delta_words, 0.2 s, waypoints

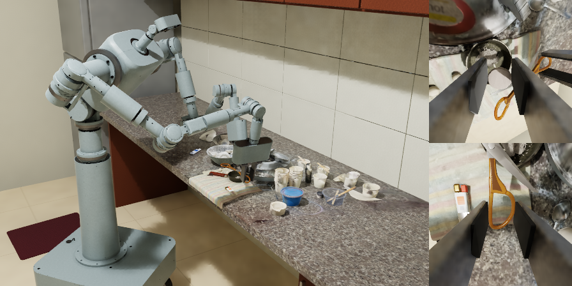R 132 784 1738, -11 97 23, 92 1 40, 31. L 108 759 1847, 10 94 -33, 28 -34 -90, 29. Camera 845, 0 34 94, 100 0 0

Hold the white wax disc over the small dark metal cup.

R right 2 down 1 near 1 ccw 1 close 10 L left 4 up 1 near 3 cw 1 close 7
